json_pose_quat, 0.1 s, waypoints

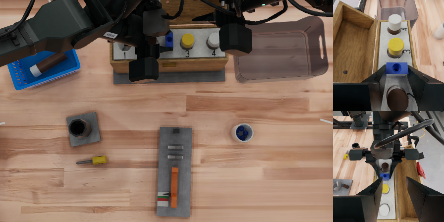R 246 -56 248, 0 74 -68, 100 1 1, 35. L 225 0 129, 2 -67 -74, -100 -2 -1, 30. Camera 2 1 858, 11 0 -99, 0 -100 0
{"right": {"position": [0.246, -0.056, 0.248], "rotation": [0.283, -0.641, -0.654, -0.286], "gripper": 0.035}, "left": {"position": [0.225, 0.000, 0.129], "rotation": [0.251, 0.665, -0.653, 0.260], "gripper": 0.030}}

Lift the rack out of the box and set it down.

{"right": {"position": [0.246, -0.055, 0.248], "rotation": [0.281, -0.642, -0.653, -0.287], "gripper": 0.034}, "left": {"position": [0.225, 0.001, 0.163], "rotation": [0.248, 0.668, -0.652, 0.260], "gripper": 0.000}}
